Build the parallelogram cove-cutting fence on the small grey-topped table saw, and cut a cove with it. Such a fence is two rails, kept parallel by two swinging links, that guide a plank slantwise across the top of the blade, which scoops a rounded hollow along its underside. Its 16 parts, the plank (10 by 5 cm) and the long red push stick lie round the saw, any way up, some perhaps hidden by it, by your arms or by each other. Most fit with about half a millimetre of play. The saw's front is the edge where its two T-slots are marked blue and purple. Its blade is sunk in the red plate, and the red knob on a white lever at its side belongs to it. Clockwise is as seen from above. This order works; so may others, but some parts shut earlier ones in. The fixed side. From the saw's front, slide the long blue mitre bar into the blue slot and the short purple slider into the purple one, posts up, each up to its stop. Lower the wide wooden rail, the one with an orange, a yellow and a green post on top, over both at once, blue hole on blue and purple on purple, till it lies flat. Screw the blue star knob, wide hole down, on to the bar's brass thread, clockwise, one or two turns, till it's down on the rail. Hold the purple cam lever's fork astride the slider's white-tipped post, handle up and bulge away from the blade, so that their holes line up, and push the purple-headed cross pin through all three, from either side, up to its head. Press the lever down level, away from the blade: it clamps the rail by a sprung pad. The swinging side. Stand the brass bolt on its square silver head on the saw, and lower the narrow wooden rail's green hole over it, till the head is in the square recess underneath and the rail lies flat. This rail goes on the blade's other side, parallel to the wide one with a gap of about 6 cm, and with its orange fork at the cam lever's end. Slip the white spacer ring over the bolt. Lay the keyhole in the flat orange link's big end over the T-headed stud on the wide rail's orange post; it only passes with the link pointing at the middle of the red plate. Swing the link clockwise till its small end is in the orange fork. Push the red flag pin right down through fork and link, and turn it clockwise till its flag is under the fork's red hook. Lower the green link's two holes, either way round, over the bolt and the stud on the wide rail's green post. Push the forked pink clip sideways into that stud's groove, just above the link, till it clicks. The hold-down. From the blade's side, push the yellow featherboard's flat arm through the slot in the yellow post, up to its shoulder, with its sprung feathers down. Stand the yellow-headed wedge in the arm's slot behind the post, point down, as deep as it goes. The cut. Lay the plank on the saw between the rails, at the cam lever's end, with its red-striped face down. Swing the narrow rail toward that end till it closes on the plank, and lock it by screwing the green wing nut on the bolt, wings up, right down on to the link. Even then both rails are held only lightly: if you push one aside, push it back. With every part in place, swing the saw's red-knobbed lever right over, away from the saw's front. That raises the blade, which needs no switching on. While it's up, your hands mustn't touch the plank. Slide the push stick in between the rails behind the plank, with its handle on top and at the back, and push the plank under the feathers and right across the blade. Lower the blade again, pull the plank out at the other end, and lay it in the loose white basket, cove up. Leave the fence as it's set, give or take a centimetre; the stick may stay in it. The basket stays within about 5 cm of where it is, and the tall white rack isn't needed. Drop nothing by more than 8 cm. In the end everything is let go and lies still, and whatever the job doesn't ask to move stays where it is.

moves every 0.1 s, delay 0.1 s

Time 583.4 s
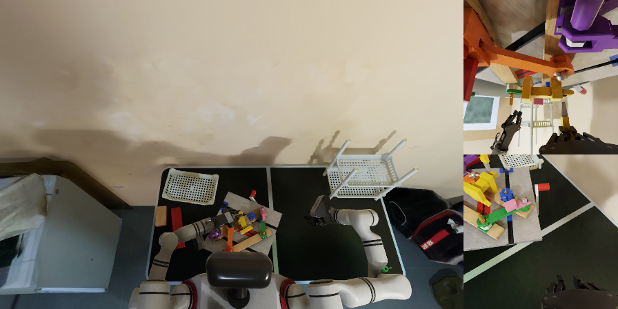C559 R589797343467590530553491585021e622729266 L511784341584534542455500589011e429762254

hold
hold
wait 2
L500503500
L499506500499501500491
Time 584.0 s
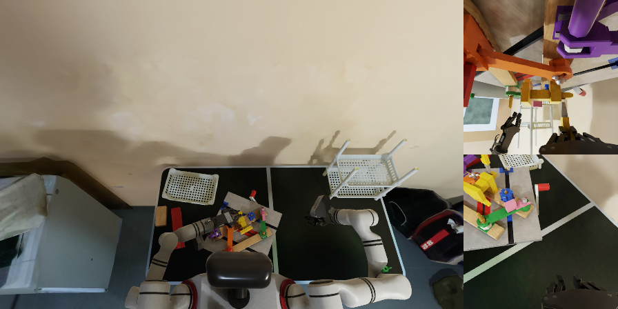C559 R589797343467590530553491585021e622729266 L511785341584534543455500589011e427762254

L499507500e491497504
L500506500e490496503
L500506500
L500506500
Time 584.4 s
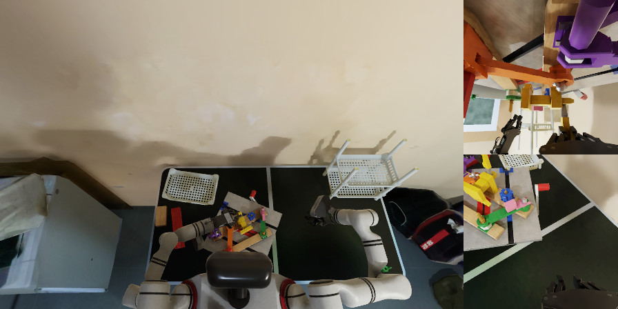C559 R589797343467590530553491585021e622729266 L511787341584535541456501590011e424761255

L500506500
L500506500
L500506500e494497502
L500507500e492497502
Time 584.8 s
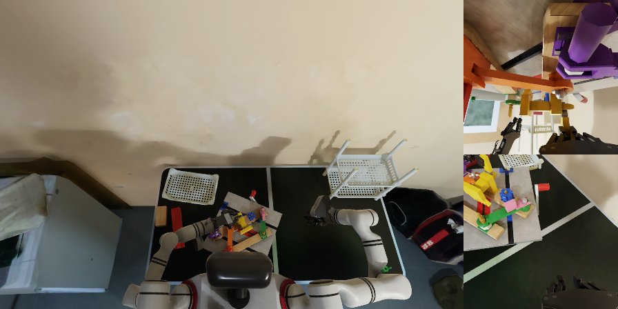C559 R589797343467590530553491585021e622729266 L511790341584535541456500590011e424761255

L500505500
L500503500
L500503500
L500504500
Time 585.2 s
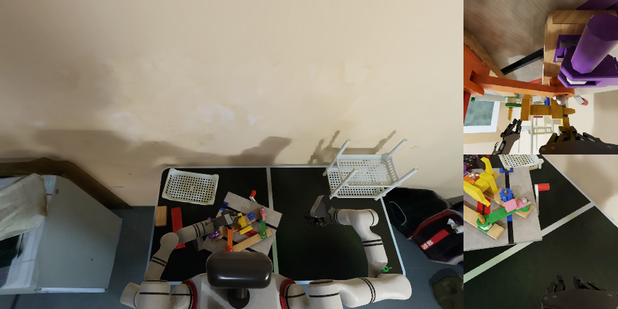C559 R589797343467590530553491585021e622729266 L511792341584535541456500590011e423760256

L500504500
L500503500e494497502
L500503500e493497503
L499503500
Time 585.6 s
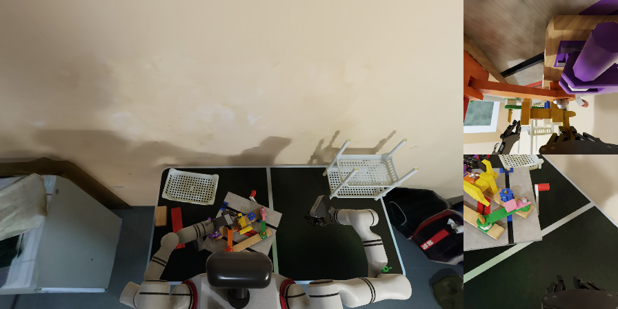C559 R589797343467590530553491585021e622729266 L511793341584534542456501590011e422760256

L500502500
L500502500
L499502500
L500500500
hold
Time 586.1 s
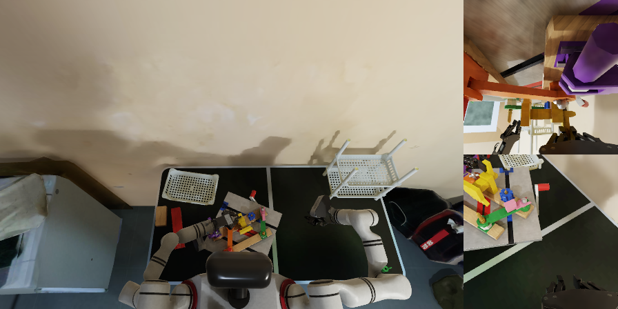C559 R589797343467590530553491585021e622729266 L511793341584534542456501590011e421759257

hold
hold
hold
L500500500500500500514
L500500500500500500510
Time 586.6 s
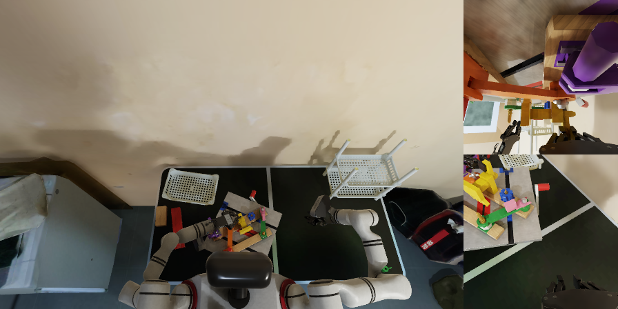C559 R589797343467590530553491585021e622729266 L511793341584535541456501590011e421759257

L500500500500500500508
hold
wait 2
L494497497
L489496495
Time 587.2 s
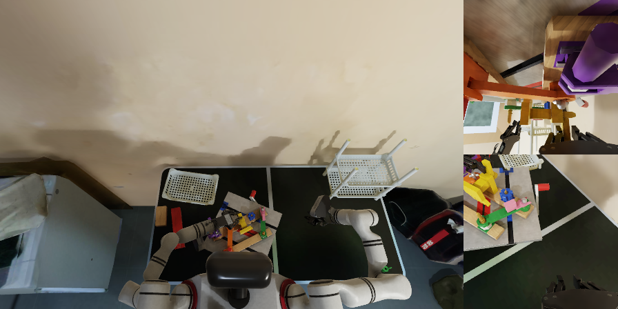C559 R589797343467590530553491585021e622729266 L511793341584535541456500590020e421759256

L488496495
L491497496
L493497497
L493497497
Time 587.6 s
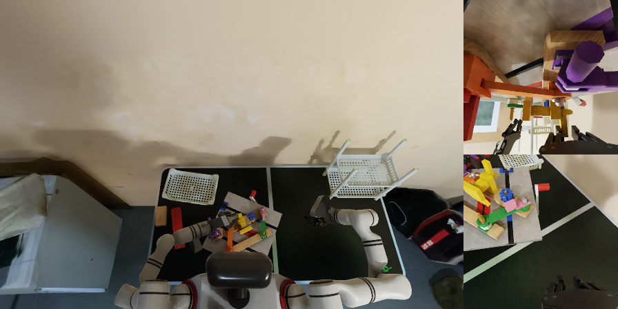C559 R589797343467590530553491585021e622729266 L507792339584535541456501590020e419758254

L494497497
L494497497
L494497498
L494497498
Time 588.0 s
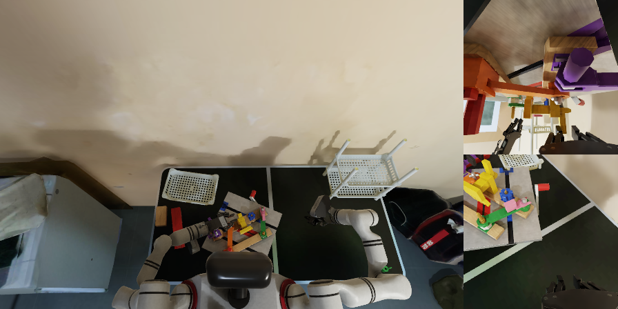C559 R589797343467590530553491585021e622729266 L505791338584535541456501590020e417757253

L497498499
hold
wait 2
L500495500
L500491500
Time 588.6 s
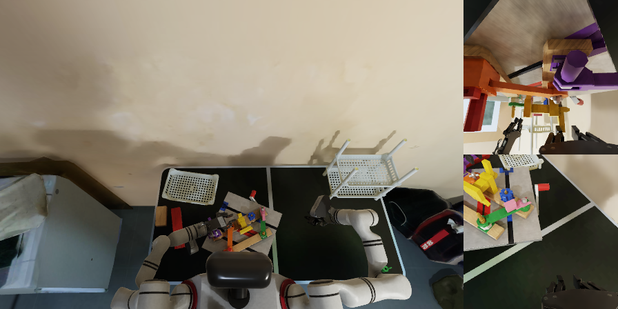C559 R589797343467590530553491585021e622729266 L503790337584535542456501590020e417757252

L499495500519508508500
L499499500538515517500
L500500501542517519500
L501500500542517519500
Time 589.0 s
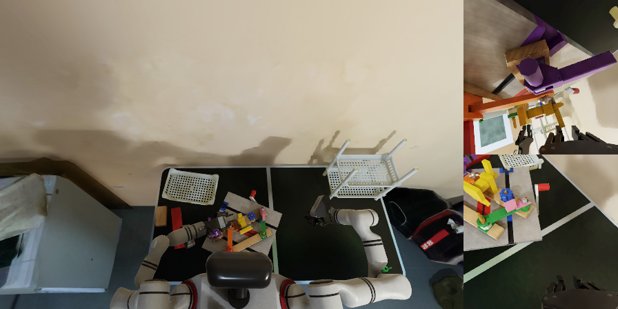C559 R589797343467590530553491585021e622729266 L503788337584534541472462588020e416757252

L500500500542517519500
L500501500542517519500
L500501500542517519500e507504498
L500500500542517519500e508504498
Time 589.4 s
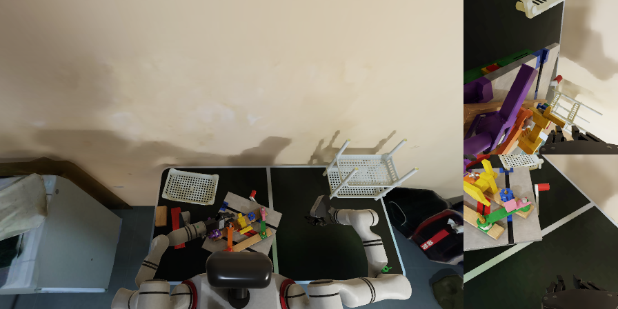C559 R589797343467590530553491585021e622729266 L503788337584534541512413548020e417757252

L500500500542517519500
L500500500542517519500
L501501500542517519500
L501501500542517519500
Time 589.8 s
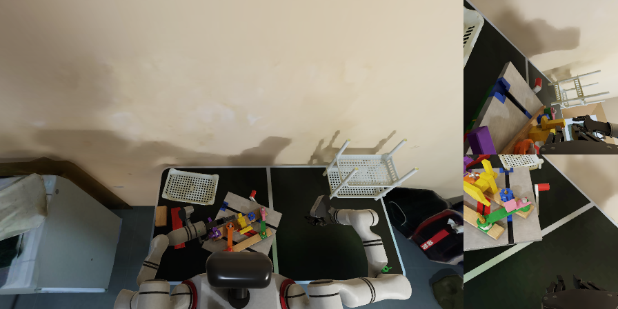C559 R589797343467590530553491585021e622729266 L503788337584535541545412482020e419758252

L500501500541517519500
L500500500542517519500
L500500500543517519500
L500500500542517519500
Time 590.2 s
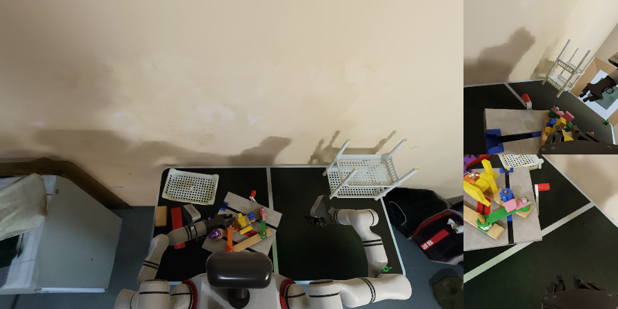C559 R589797343467590530553491585021e622729266 L503788337584535541553459426020e419758252

L499501501527511517500
L498500501514506514500
L493501502511505515500
L489502502511506515500
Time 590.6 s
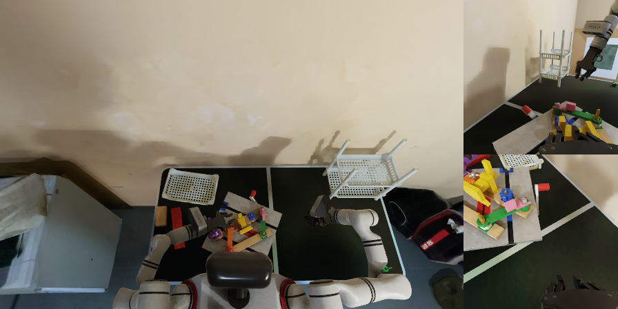C559 R589797343467590530553491585021e622729266 L502788337581541541545500411020e417757253

L485502503511507515500
L483503503510507516500
L478503505510507516506
L476503506510508515506
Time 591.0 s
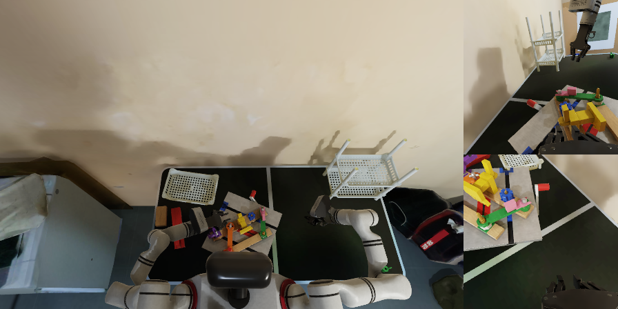C559 R589797343467590530553491585021e622729266 L496789338575552541534522409021e411753257

L473504507510508515509
L472503506509508515506e488488510
L469504506508509515509
L468504507508509515506
